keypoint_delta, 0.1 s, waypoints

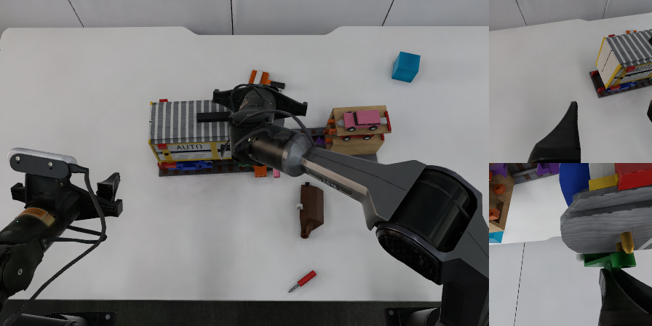R 33 649 417, 13 64 76, -99 0 17, 7. L -258 611 229, 14 64 75, 99 -1 -17, 77. Camera 845, -1 92 38, 100 1 0

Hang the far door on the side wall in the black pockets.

R502509501489502501502501499 L501500500503501499494499501
